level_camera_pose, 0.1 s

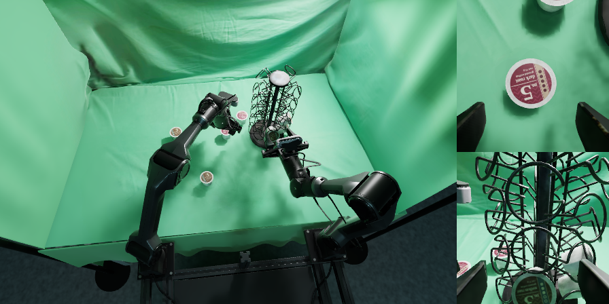R 168 814 520, -23 16 96, 97 0 24, 73. L -25 905 611, 10 97 21, 89 0 -45, 73. Camera 991, -1 87 49, 100 1 0
R542703380477516596597500524073 L494726403510597521589500455073

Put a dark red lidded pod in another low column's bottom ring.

R542703380477516596597500524068 L494728404511597521589500455074
